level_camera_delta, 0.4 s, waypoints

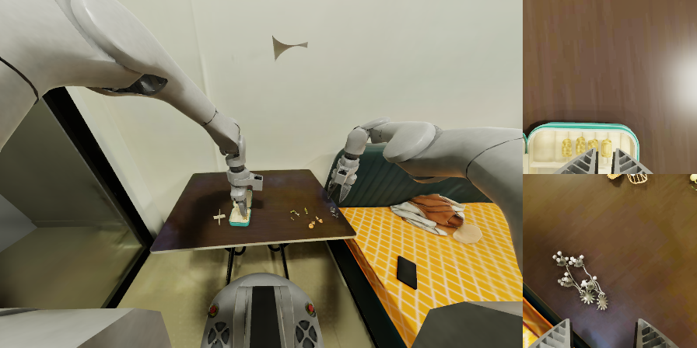R 395 505 591, 0 100 4, -77 -2 63, 45. L -72 518 489, 6 100 0, -5 1 -100, 10. Base. Camera 580, 1 52 85, 100 -1 0

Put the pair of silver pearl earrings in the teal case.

R501504498501490499501 L500493501500499500501 B499499499
